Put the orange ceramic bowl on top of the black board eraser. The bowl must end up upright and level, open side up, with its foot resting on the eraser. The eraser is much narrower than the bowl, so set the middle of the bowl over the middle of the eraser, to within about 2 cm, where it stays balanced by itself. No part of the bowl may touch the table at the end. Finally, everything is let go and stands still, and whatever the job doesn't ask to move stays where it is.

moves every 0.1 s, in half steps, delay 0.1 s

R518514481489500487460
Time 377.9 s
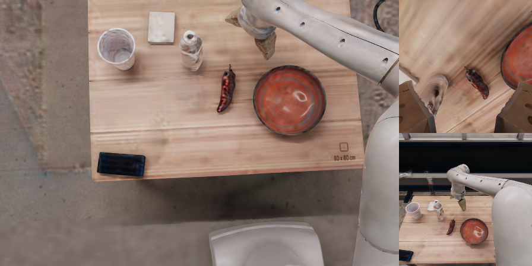C582 R532769351491600499571505430134e588670280

R537526465480502476460
R537542462477502471460
R533548464476500468460
R515532479486500482471
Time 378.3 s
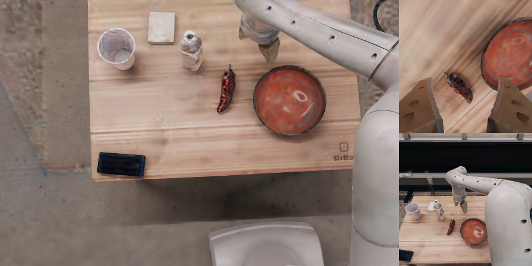C582 R539775344508599485569484430082e584671283

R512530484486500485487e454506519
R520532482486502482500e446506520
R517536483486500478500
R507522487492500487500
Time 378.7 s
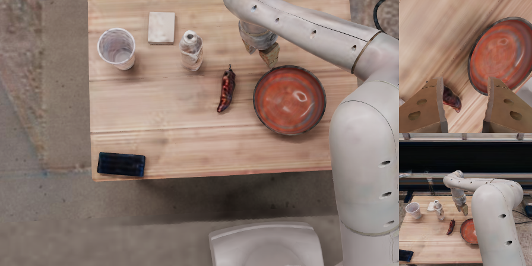C582 R544782340522594474565466432062e575674288

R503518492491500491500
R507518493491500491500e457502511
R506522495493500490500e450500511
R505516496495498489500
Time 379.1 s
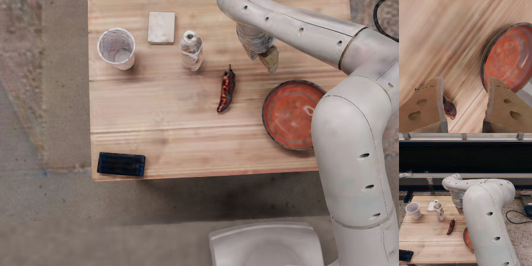C582 R545785339526591469563460434062e570676290

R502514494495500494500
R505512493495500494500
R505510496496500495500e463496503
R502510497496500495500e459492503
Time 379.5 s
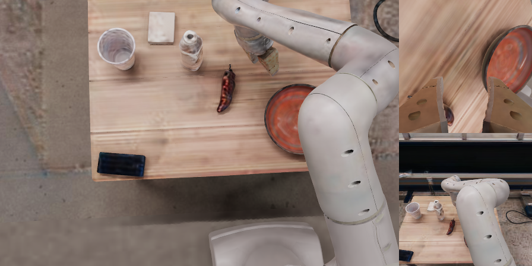C582 R546788337531589466561454435062e565677292

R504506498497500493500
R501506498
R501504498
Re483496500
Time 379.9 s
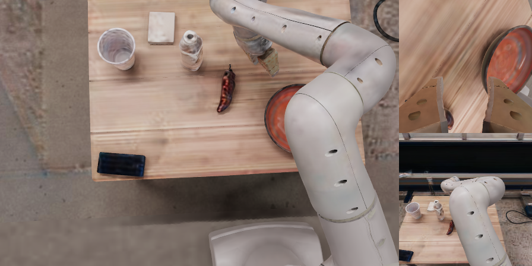C582 R547789337533588465560452436062e559677292

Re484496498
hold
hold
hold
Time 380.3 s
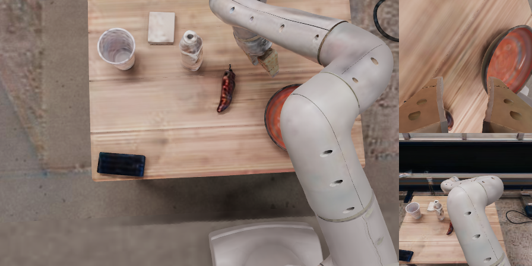C582 R547789337533587465559451436062e558677292

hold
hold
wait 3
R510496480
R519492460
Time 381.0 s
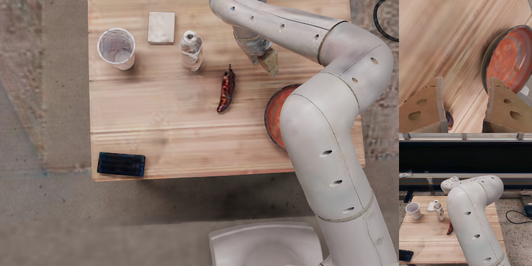C582 R547789336533587465559451436062e559675291

R527492448
R530496445e520458472
R528516451e512474484
R525532461
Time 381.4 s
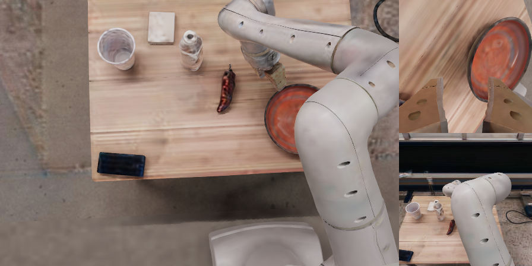C582 R552790325533588465560452436062e563669288

R521550471
R519556477
R516554482498500499469
R513548485498500499469
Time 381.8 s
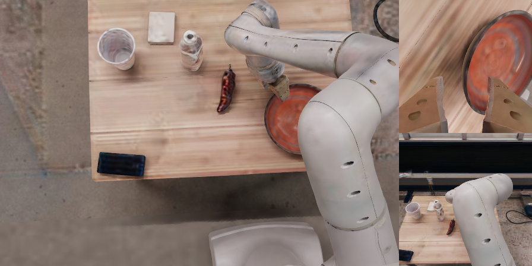C582 R555798321533588465560452436056e564670288

R509530491498500499460
R506516495498500499467
R502506497500500500480
R501504498500500500493
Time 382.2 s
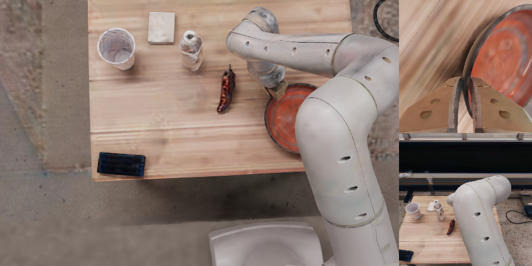C582 R556803320534587465560451436009e564672289

R501492498500500500493
R501478498500500500493
R493456495
R487438491
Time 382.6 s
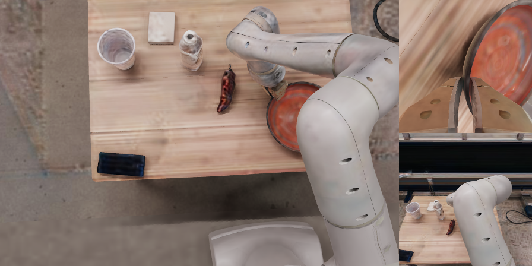C582 R556801319533587465560452436009e564671288

R478436487
R472442485
R481466489
R493486495
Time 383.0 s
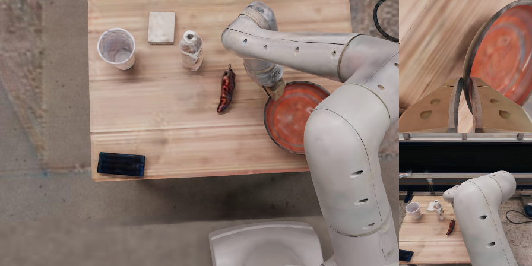C582 R552790317533588465560452436009e565665284

R501496498
hold
hold
hold
hold
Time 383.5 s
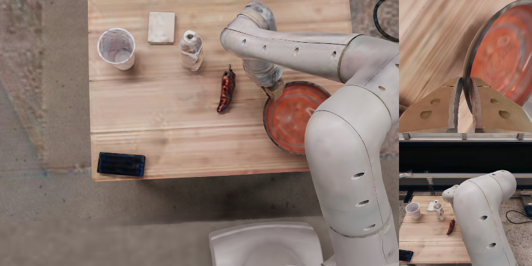C582 R552789317534587465560451436009e564664284

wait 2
R477498488500510500493
R450496477500520500493
R432494471499524502493
R430496474499524502493
R430496477500524500493
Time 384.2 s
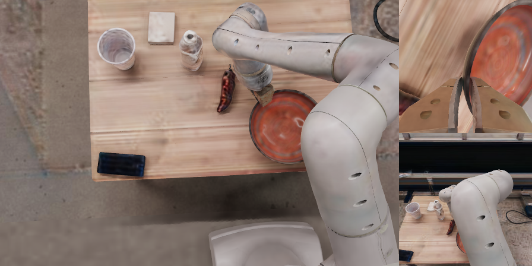C582 R543788312528587460549451428009e562664284

R429498479502524501493
R427498478500524503493
R427496478499526502493
R428498480499526502493
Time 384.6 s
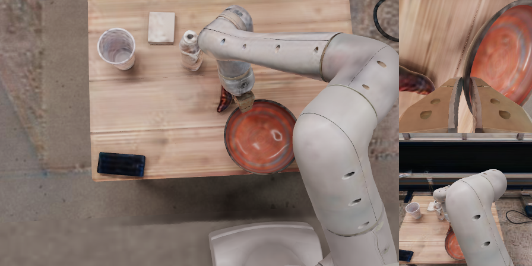C582 R529788307520587455535451420009e558664284

R428500480502524501493
R427500478500524500493
R426498477499524502493
R426498479499526502493
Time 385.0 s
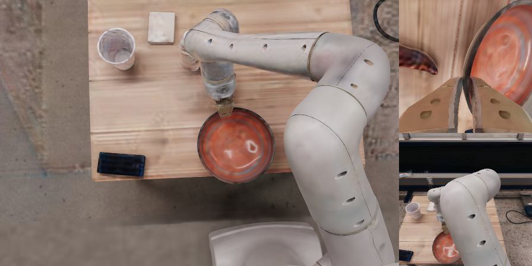C582 R514787303511587452517451414009e554664284

R427498482500526503493
R427500482500524503493
R426500479499524502493
R426500479499526502493
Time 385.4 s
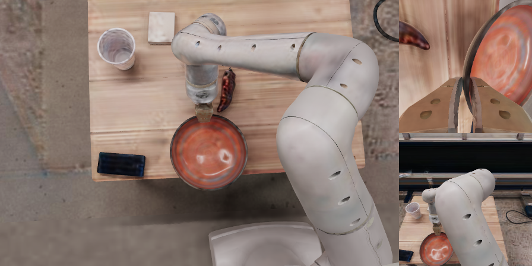C582 R501787300502587452502451413009e551664284

R425500481500526500493
R426500479500524500493
R426502479499524502493
R425502481499524502493e484504501
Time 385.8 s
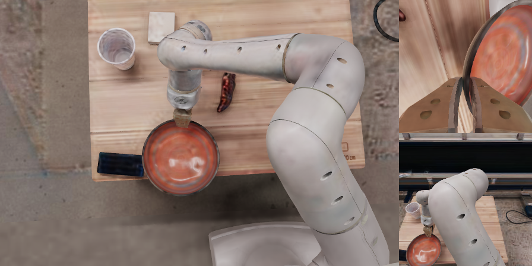C582 R485787296492587452483452414009e546664284

R427502482500524503493
R423504484500524503493
R426506484499524502493
R426510484499524502493
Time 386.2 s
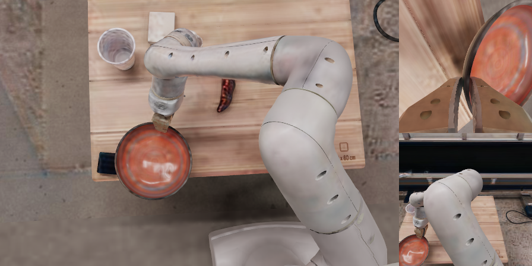C582 R473788294484588454470452418009e542665284

R430512487500524500493
R455508490500514500493
R463512493499510502493
R464518499499512502493
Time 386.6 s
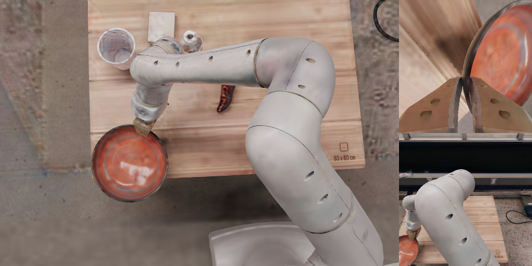C582 R462789292478588457459452423009e537666284

R462520498500512500493
R468514500500510500493
R479516502
R486516502
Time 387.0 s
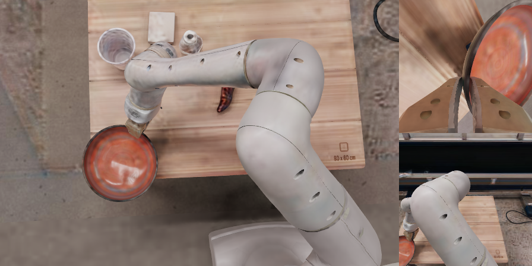C582 R456793291475587458454452426009e533668284

R490516503
R490512503
R490512503
R490512503
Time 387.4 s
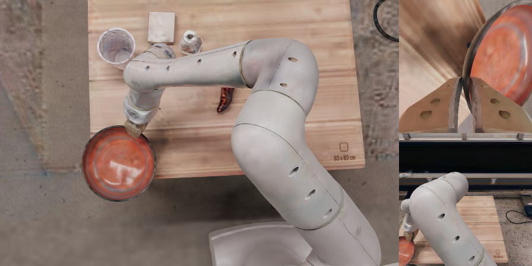C582 R455795291475587458453451426009e532669285

R492512504
R492512504
R493510503
R495510504
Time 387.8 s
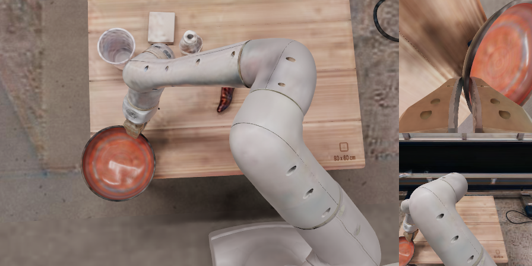C582 R454796292475587458454451426009e531670285

R495508504
R496508502
R496508502
R496508502
R496508502
R496508502
R496508502
R496508502
R496508502
R496506502
R497506500
R497506500
R497506500
R496506502
R496506502502500501540
R497504500502500501540
R500504500500500500539
R502502501500500500519
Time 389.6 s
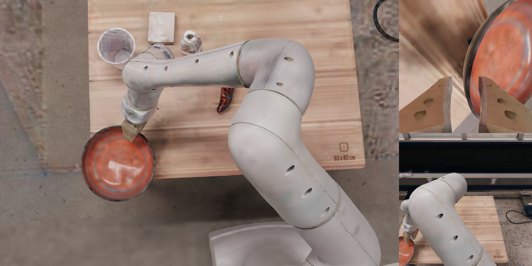C582 R453797292474587459454451426050e531670285

R505486506500500500506
R510470514
R513448524
R513434529
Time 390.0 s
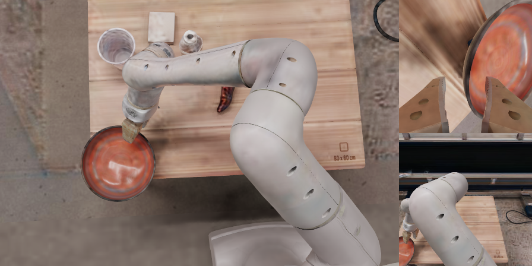C582 R455794293475587458454451426055e532669285

R514420532
R516414533
R512420531
R510430527
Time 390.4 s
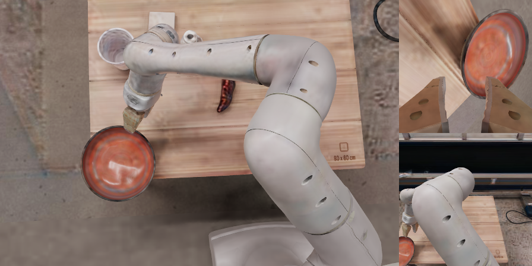C582 R458777298475587458454451426055e537663282

R504458515
R501482508
R502496501
R502496501
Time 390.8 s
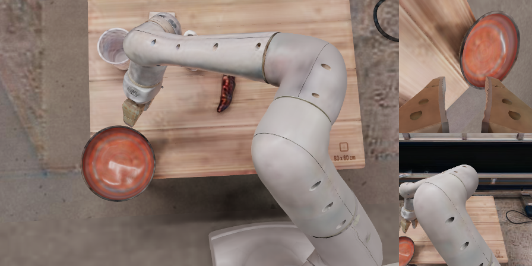C582 R459773300475587459454451426055e539660280

R500496503
hold
hold
hold
hold
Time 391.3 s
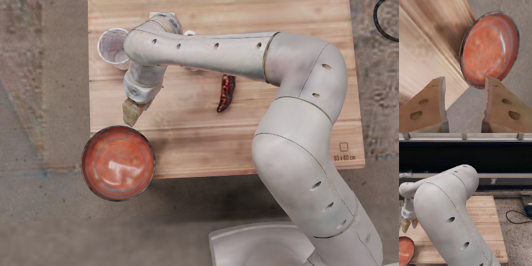C582 R459772300475587458454451426055e539660280

hold
hold
hold
hold
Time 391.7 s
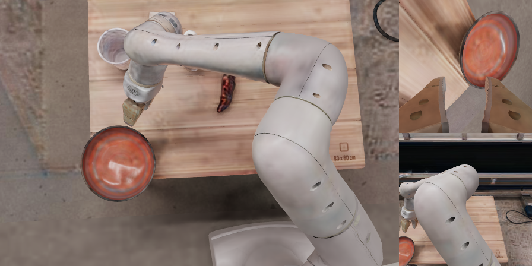C582 R459772300475587459454451426055e539660280

hold
hold
hold
hold
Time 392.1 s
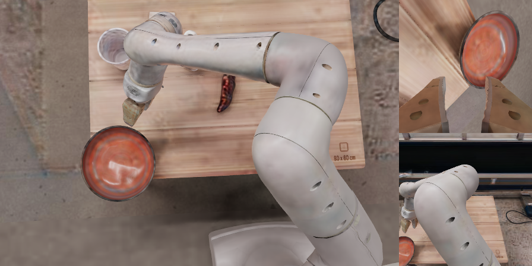C582 R459772300475587459454451426055e539660280

done
